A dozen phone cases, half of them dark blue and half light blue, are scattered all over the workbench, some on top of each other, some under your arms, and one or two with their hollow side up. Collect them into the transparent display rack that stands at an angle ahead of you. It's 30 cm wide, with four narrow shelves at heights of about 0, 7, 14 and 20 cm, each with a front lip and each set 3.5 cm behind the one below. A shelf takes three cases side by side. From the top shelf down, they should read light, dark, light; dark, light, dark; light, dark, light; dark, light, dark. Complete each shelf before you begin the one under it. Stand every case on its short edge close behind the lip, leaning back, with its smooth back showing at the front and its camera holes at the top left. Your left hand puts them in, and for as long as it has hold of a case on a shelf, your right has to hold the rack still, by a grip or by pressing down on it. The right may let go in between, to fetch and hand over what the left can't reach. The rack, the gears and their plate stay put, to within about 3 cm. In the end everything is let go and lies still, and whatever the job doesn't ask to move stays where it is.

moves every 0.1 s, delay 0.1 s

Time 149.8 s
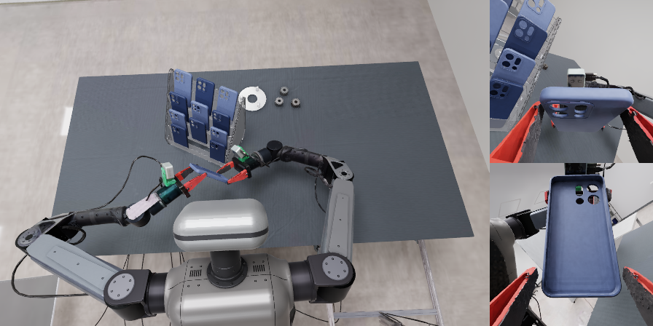C571 R475727309417476449447563557086 L461712313577508563553438443071

hold
hold
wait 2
R508503505
R516505510500501499500
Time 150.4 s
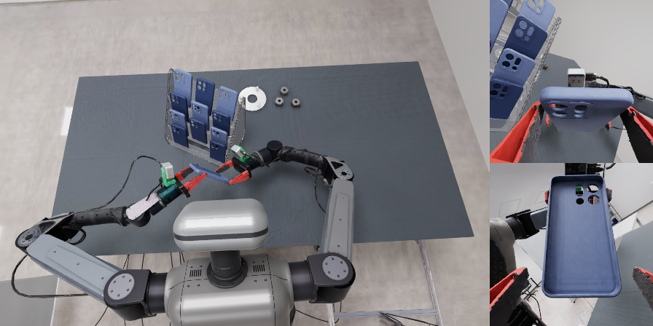C571 R476727310418476449447563556098 L461712313577508563553438443071

R528506519503502495500 L498502503500499502490
R538505526506502492500 L497503505501498503490
R543496537512505482477 L494506513501496506490
R541487543517508474478 L491511519501494509490
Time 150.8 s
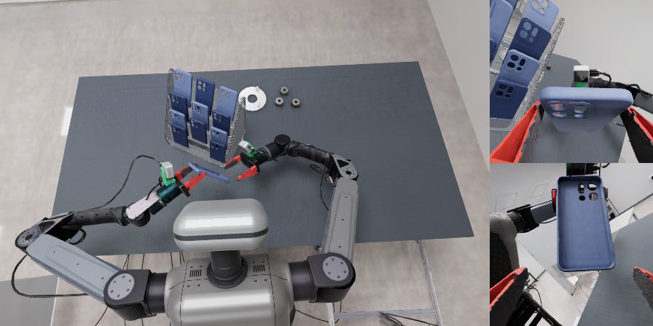C571 R486730318415490448455565561088 L459714316575512565558441444071

R539475552521514471488 L489512523501493512490
R536470558522518471500 L489513523501493513490
R531467564521521475500 L489513524501494514490
R525466568520523479500 L489514524501495515490
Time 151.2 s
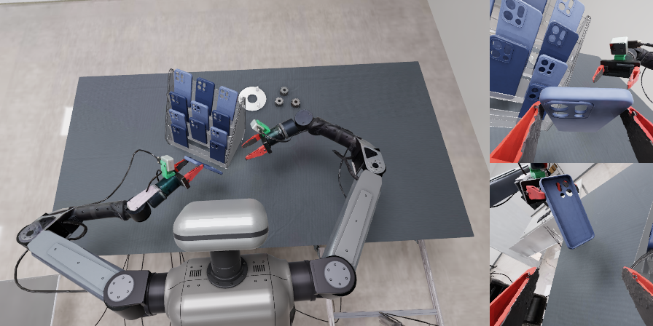C571 R497724337411532467491558581077 L455720324565523572572452450071

R516467569518524485500 L489512524500495515490
R509468568516524489500 L490512524500495515490
R499477558512520493500 L490512524500497516490
R489485548509515496500 L490514524499498516490
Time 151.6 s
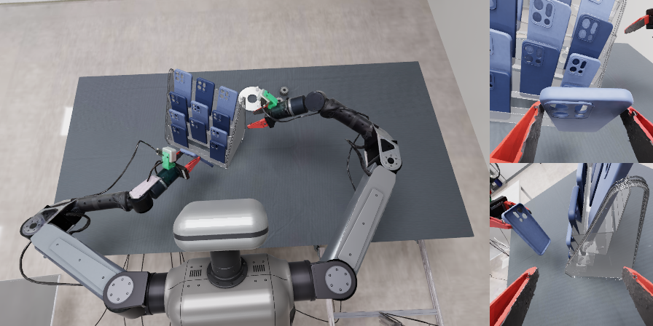C571 R502713364416554507531537588077 L449726333553538576585470456071

R478500527505507498500 L489513525498497517490
R474511512 L490513525497497517490
R480513503 L495510526497499515490
R487511501 L498509528497500513490
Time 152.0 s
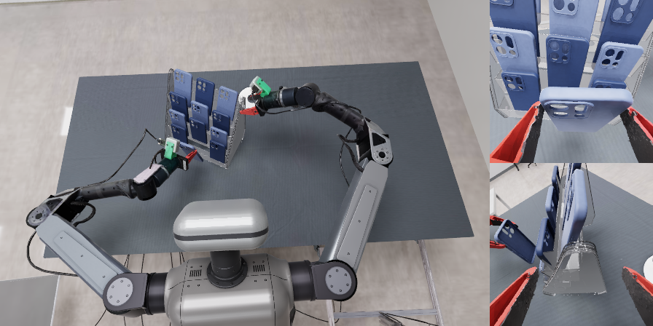C571 R495712375419555519540530587077 L443732343539553575591491460071

R494506500 L507507530498500508490
R499503501 L514506531499500503490
R500502500499500500462 L514507522
R500502500499500500462 L510507513
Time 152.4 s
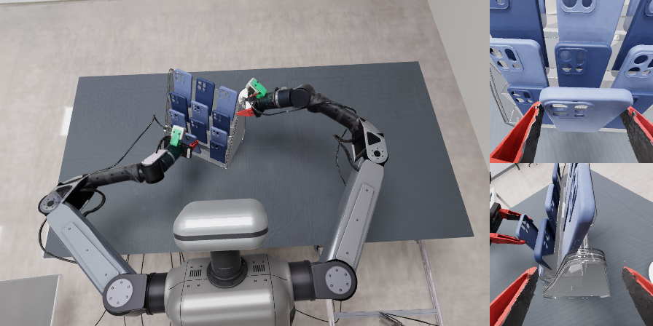C571 R493714375418555518540530587070 L444736355532559574592499461071

R500502500499500500476 L506506505
R500502499499500500490 L502504502
R500502499500500500490 L502502500
R500502499500500500490
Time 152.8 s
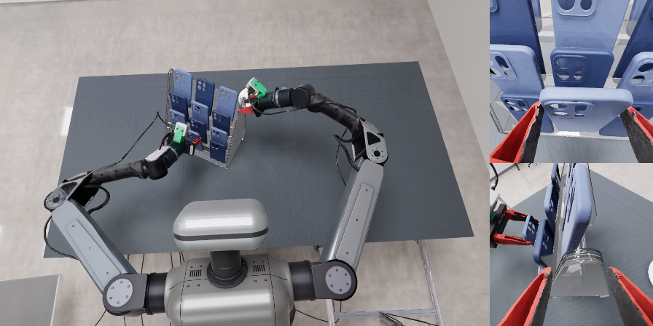C571 R493714375418555518540530587050 L446737357533559574592499460071

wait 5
L501505501
L501510502499500501490
L502521502496500503490
L503528504494501503490
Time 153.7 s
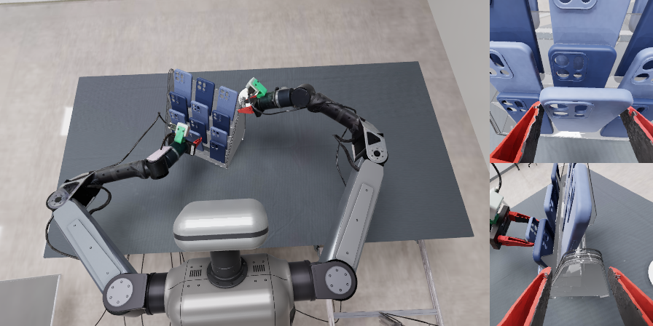C571 R493714375418555518540530587050 L446741358532560573592500460071

L504532504493500503490
L504531505492500504490
L504525503493500503490
L503519502495500502490
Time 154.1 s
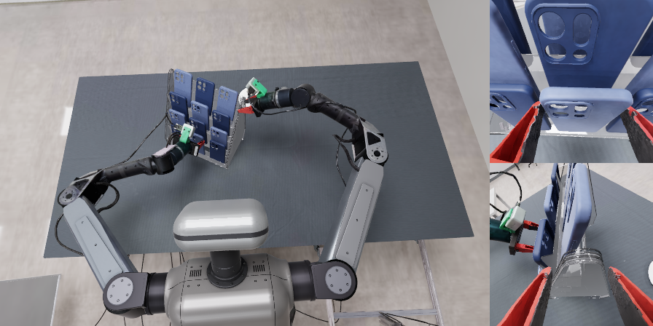C571 R493714375418555519540530587050 L447752360530568567591500459071

L501512500
L500507500
L500502500
hold
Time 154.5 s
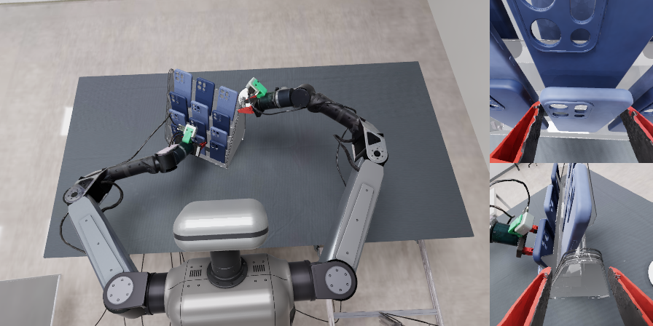C571 R493714375418555519540530587050 L447756360529571565591500459071

hold
hold
L500500500500499500514
L500500500500500500508
L501500500500500500505
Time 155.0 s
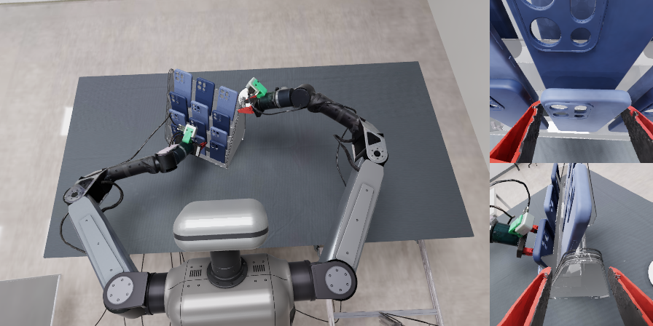C571 R493714375418555519540530587050 L448756360529571565591500459076

hold
hold
hold
L496493495
L493487491
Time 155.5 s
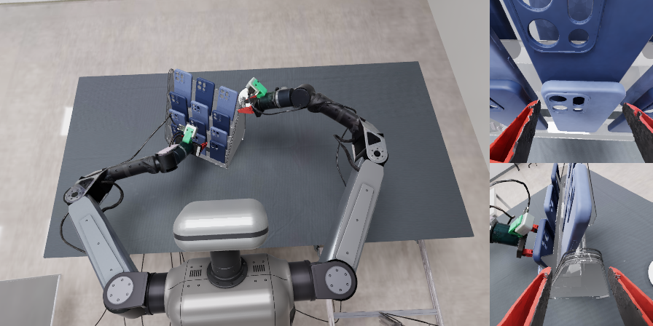C571 R493714375418555519540530587050 L448756360529571565591500459079

R500500500500500500524 L490474481500499499519
R500500500500500500524 L484462476500499500519
R507491498500500500516 L482452471501500500511
R515478498 L481447471
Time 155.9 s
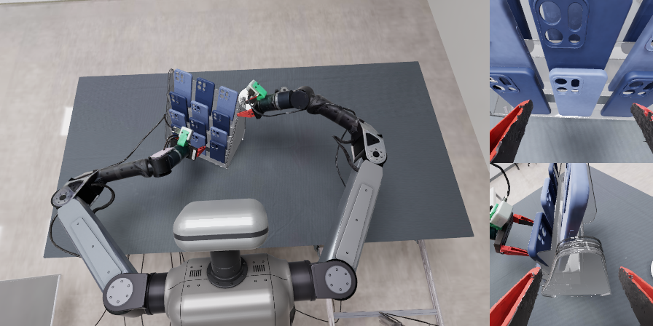C571 R493717374419556518540532586071 L445746352529571564591500459097

R531467495502500501527 L485459477
R546461494502501501527 L490472484500500501500
R550461495502502501515 L495488491
R547462495502502501500 L499496496
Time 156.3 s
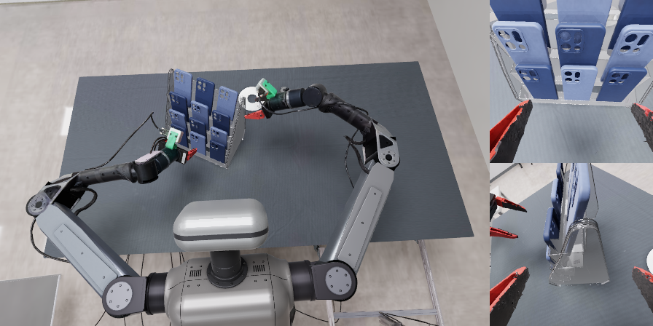C571 R504709371418556516539533586097 L440731344528571564591500460097

R528474497
R512484500
R502490500
R498491499
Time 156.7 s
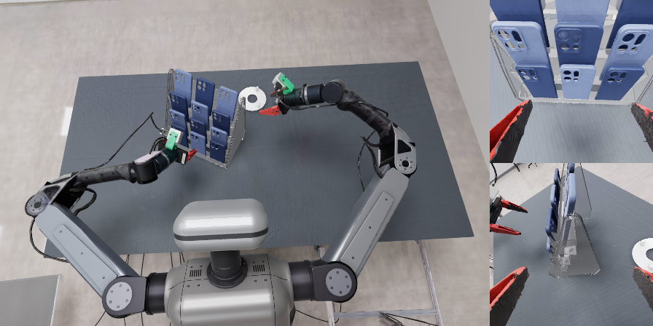C571 R514703371419555518541532585098 L440731344528571564591500459097

R498492500
R499492500
R499494500
R499496500
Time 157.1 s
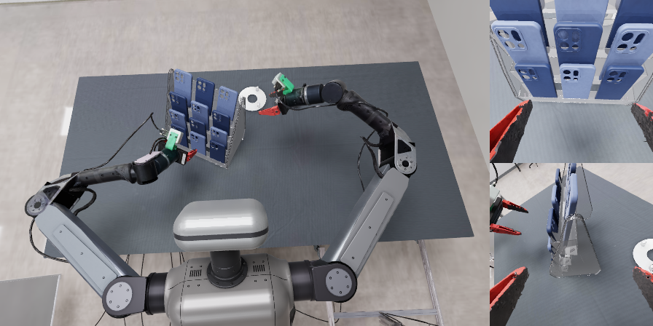C571 R514702371418555518540532586098 L440731343528571564591500459097

R500497500
hold
hold
hold
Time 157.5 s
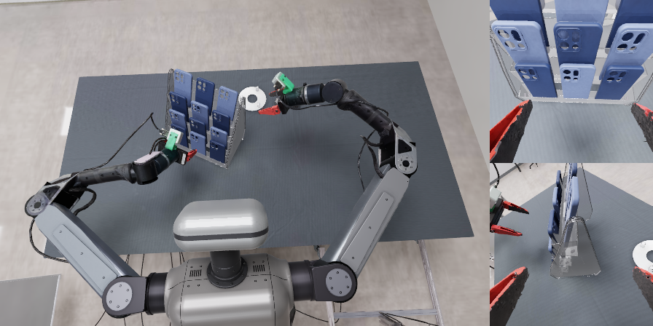C571 R513701371418555518540532586098 L440731343528571564591500459097

hold
hold
hold
hold
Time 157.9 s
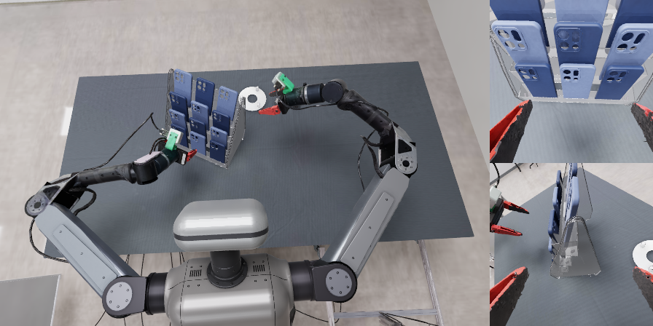C571 R513701370418555518540532586098 L440731343528571564591500459097

hold
hold
hold
hold
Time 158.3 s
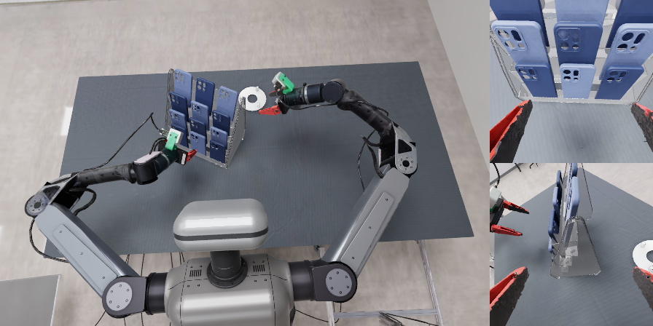C571 R513701370418555518540532586098 L440731343528571564591500459097

hold
hold
hold
hold
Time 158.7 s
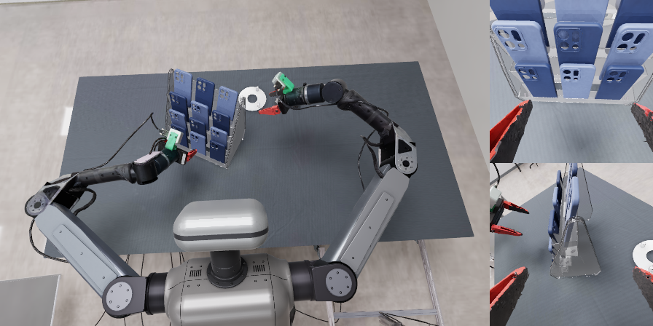C571 R513701370418555518540532586098 L440731343528571564591500459097

done
